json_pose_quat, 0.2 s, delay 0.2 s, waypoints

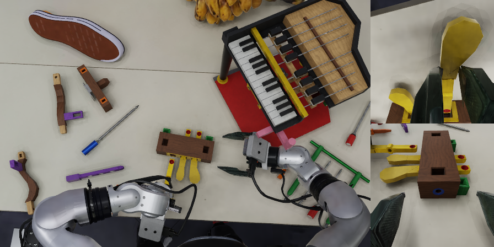R 301 -62 41, 19 92 -34, 98 -20 0, 74. L 200 88 30, 18 -5 -98, 27 96 0, 17. Camera 87 38 933, 31 0 -95, -2 -100 0
{"right": {"position": [0.301, -0.062, 0.041], "rotation": [0.361, -0.635, -0.518, -0.445], "gripper": 0.074}, "left": {"position": [0.200, 0.088, 0.030], "rotation": [0.092, 0.133, 0.987, -0.013], "gripper": 0.017}}

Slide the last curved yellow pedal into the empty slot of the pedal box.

{"right": {"position": [0.305, -0.040, 0.033], "rotation": [0.360, -0.632, -0.520, -0.447]}, "left": {"position": [0.201, 0.088, 0.029], "rotation": [0.086, 0.127, 0.988, -0.016], "gripper": 0.000}}
